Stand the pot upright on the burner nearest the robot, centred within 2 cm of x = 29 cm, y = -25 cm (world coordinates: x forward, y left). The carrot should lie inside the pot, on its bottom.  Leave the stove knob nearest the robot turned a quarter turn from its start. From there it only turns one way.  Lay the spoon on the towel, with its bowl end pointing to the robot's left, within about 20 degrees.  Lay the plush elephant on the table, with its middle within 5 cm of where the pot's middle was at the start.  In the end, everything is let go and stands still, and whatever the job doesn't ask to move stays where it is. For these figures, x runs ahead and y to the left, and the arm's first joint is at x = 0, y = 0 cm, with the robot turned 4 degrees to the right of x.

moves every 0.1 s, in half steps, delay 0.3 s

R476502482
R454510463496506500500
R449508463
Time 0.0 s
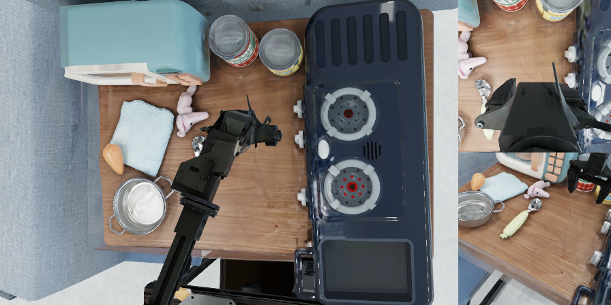C604 R469668258501600509400501503052

R442508464498502499478
R442510457496504498478
R440510451496504500488
R461506472
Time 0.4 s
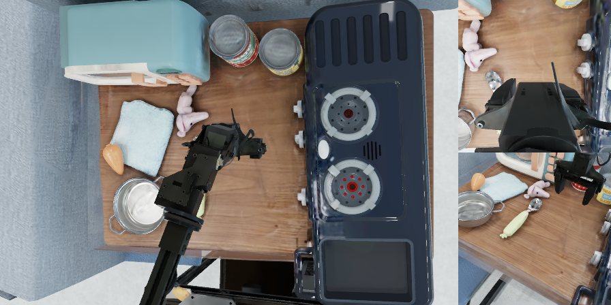C604 R462669253501600508400500506047

R460506469496500500500
R451510460496506500500
R440512451496504500500
R460508469
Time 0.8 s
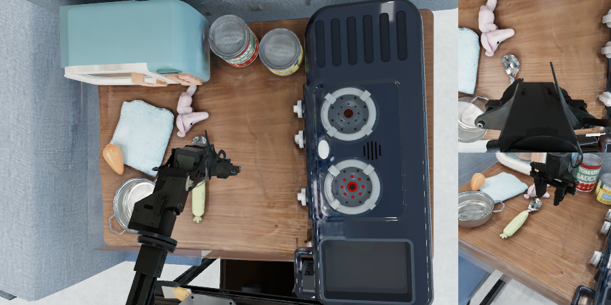C604 R452670245501600507400500509031

R460506469498500499500
R451510460496506498500
R445510454496504500500
R460506469
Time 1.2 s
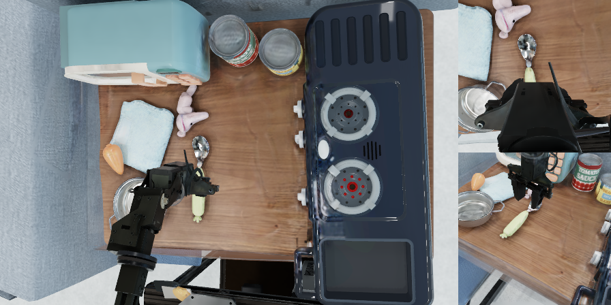C604 R444672238500600505401500513031

R466506475498500499500
R471508475496504500500
R471508475
R475508479
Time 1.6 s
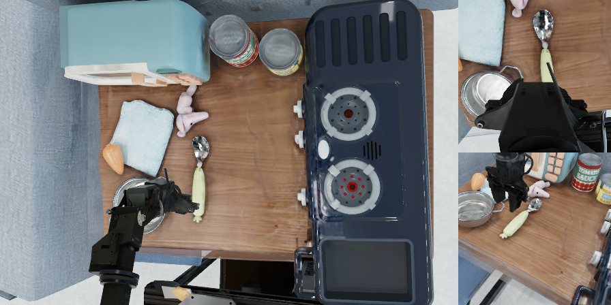C604 R435673231500600503401500516031

R480508482
R485506485498502499500
R487506486
R489506487
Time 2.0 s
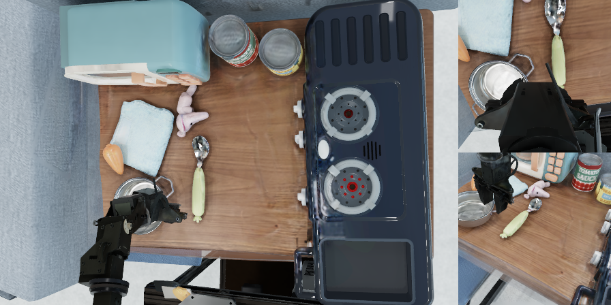C604 R430674227500600502401500517031

R489506487498502499500
R489506487
R493504492
R497504496
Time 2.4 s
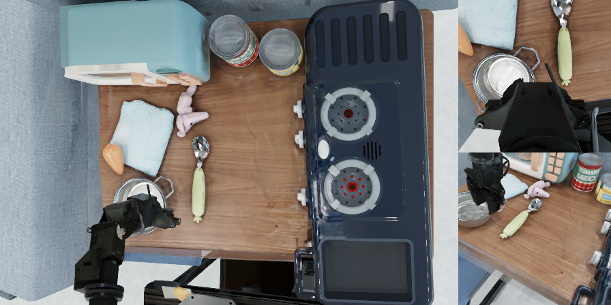C604 R428674225500600502402500518031

R499504497
R499506497
R499506497
R502504496
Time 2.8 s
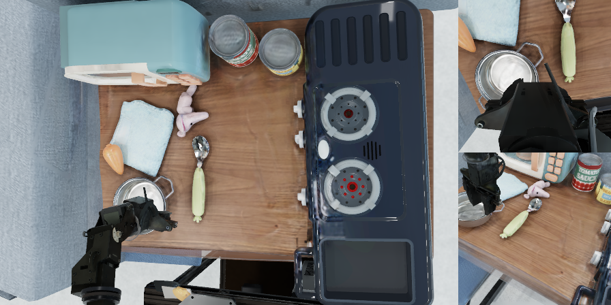C604 R426674224500600502402499519031

R501504498
hold
hold
R506526497496502498500
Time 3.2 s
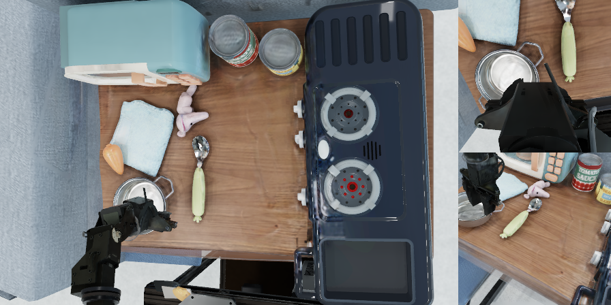C604 R426674224500600502402500519031

R513548498494504499500
R511546497494504499500
R509538496494504499500
R505526498
R505520498
R505512498498502499469
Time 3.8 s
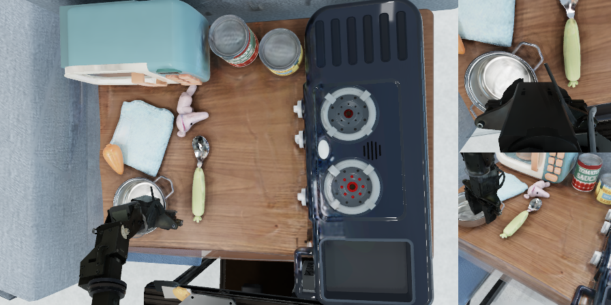C604 R427681224501600501402500519031

R505506498498502499469
R504502500498502499484
R504504497497500501490
R505504498497500501490
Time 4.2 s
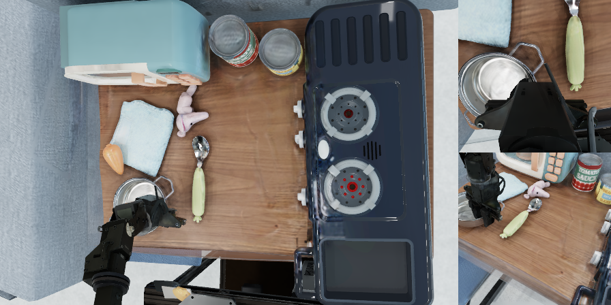C604 R427683224501600501402500520014

R505504498498502499490
R501482503502500501490
R500462509504500502490
R500444509
R500438504
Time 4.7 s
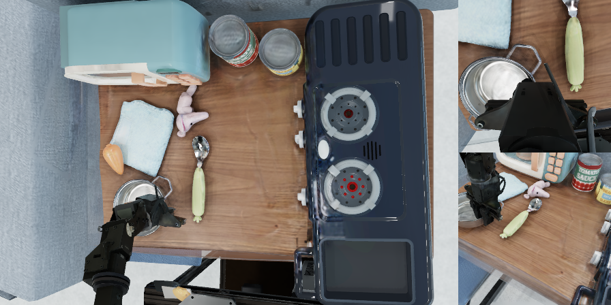C604 R427683224501600502402500520011

R500456509506500501491
R499474513508500502492
R499486511506500501492
R500488509505502503492
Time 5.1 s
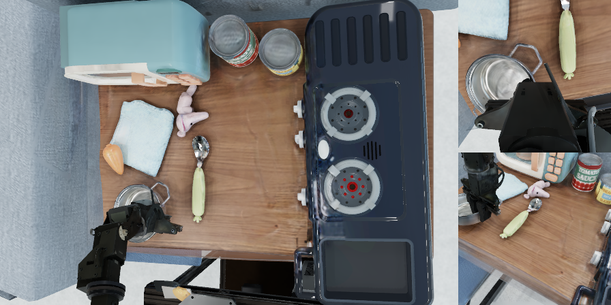C604 R427677222502600497402502520010

R499486511506502501492
R499488511506500501492
R501492507
R500494504
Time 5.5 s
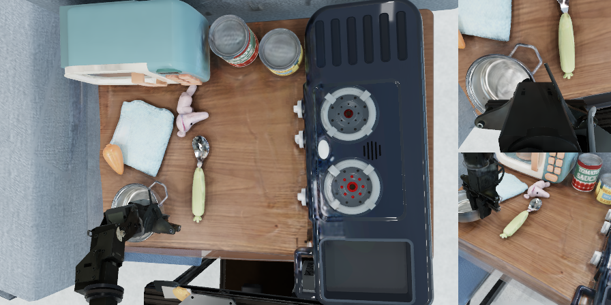C604 R427676222501600498402502520009

R499496502
hold
hold
hold
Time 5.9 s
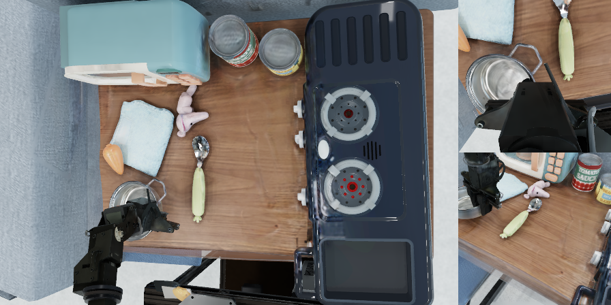C604 R427675223501600500402501521009

R527488508501486503492
R553478515501472503492
R546482516502486501492
R551492514499486502492
R561498518496470503492
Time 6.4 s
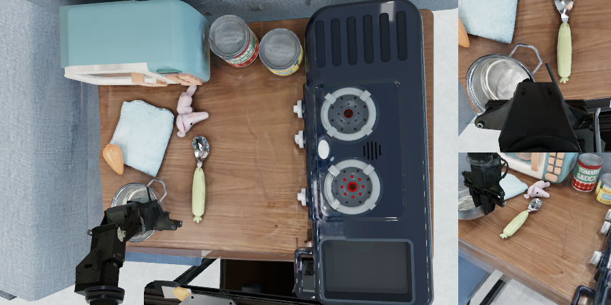C604 R430674224501600500400501510009

R548502513496486503492
R550500513498488504492
R559500514496472503492
R548500513496484503492
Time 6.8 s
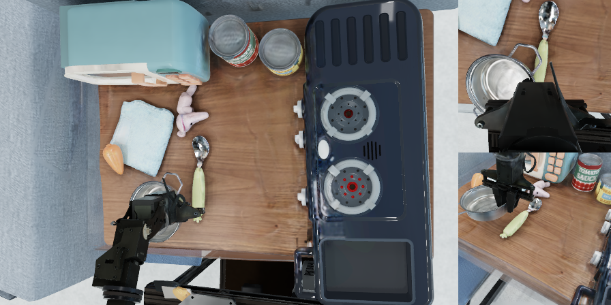C604 R440670228501600502400501492009

R551500512496486503492
R560498515498472504492
R546502512498484504492
R549502511498484504492
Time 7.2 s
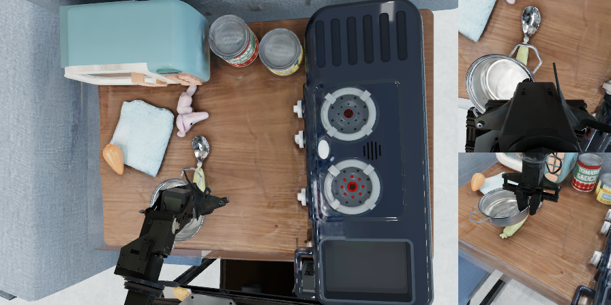C604 R449669231501600501403501475009

R559498517495470504492
R545500513498484504492
R549504511498484504492
R558500516497470505492
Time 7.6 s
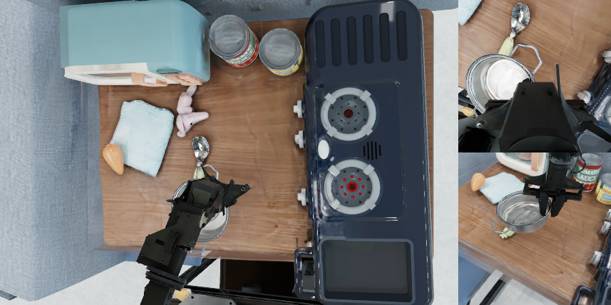C604 R458667235500600501411501454009

R545502513498484504492
R549506511496486503492
R560502512495470502492
R549502511497480501492
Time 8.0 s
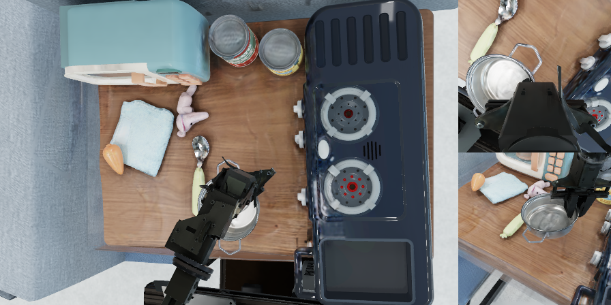C604 R468665238500600500420500440009

R552506510496482503492
R563500514496470503492
R549504511497482501492
R550510509496482503492
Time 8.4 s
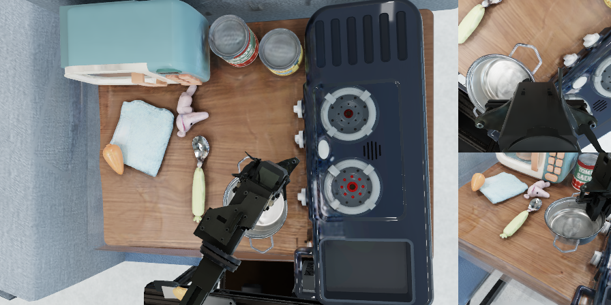C604 R476664241499600500432499427009

R563508514494468503492
R547510510496480503492
R550516509496482503492
R560512515495470502492
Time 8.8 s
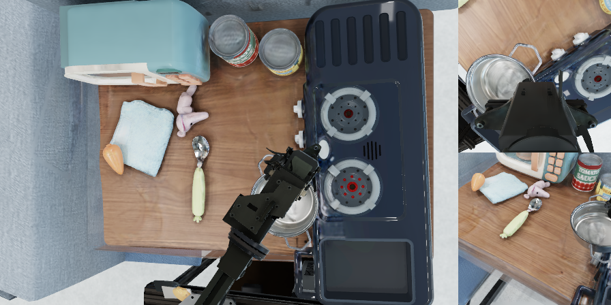C604 R485663244499600499449498414009

R546512512497480501492
R540520506496484503492
R542518507496480503492
R538516509497484501492
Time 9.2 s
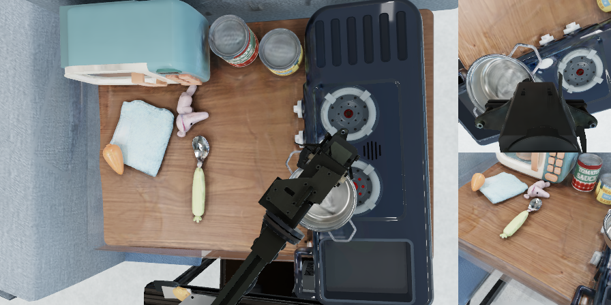C604 R495662247500600498465498406009

R524526502495492502492
R511534497495496502492
R504532497
R501528498496498503492
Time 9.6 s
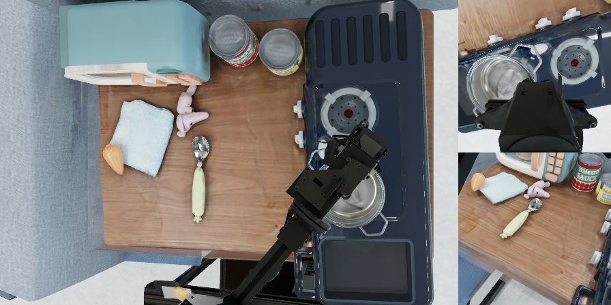C604 R502664248500600497477497403009

R502526496
R502524496
R499524497
R499526497
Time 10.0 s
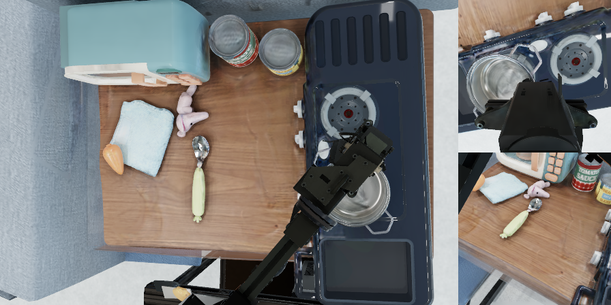C604 R503666248500600497478497402009

R498528495
R498522495496498503526
R497520496496498503526
R497518496496500503519
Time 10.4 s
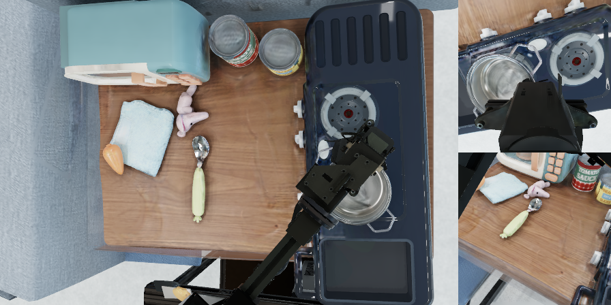C604 R504668249501600497478497402009

R498516495
R497516496
R497516496
R499512497
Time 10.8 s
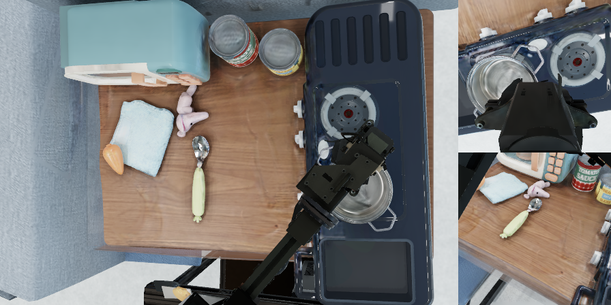C604 R504669249501600497479497402033

R498508499
R498506499
hold
hold
